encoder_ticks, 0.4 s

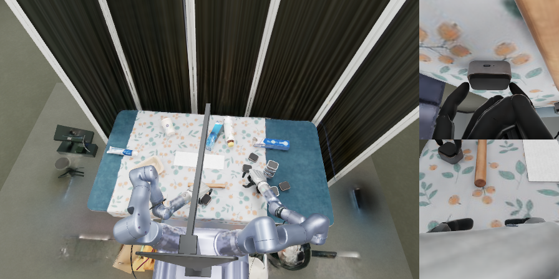R joints 13 -86 33 -89 -75 23 -9, 370 -208 48, -6 76 -64, 100 4 -5, 44, tips -14 90 125, -25 126 141, -30 80 93, -38 85 71, -52 85 59. L joints -73 -105 15 -103 37 78 34, 258 1 32, -36 -53 -77, 83 -55 -1, 53, tips 24 86 124, 42 131 138, 34 78 80, 43 82 63, 56 84 49. Camera -140 -34 1329, 52 3 -86, 7 -100 1
2198,1075,2427,1033,1200,2310,1947,44,-14,90,125,-25,126,141,-30,80,93,-38,85,71,-52,85,59,1222,852,2221,871,2470,2941,2436,53,24,86,124,42,131,138,34,78,80,43,82,63,56,84,49

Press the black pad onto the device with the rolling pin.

2198,1075,2427,1033,1200,2310,1947,42,-14,90,125,-25,127,141,-30,80,93,-38,85,71,-52,85,59,1222,850,2221,870,2470,2942,2437,50,24,86,124,42,131,138,34,78,80,43,82,63,56,84,49
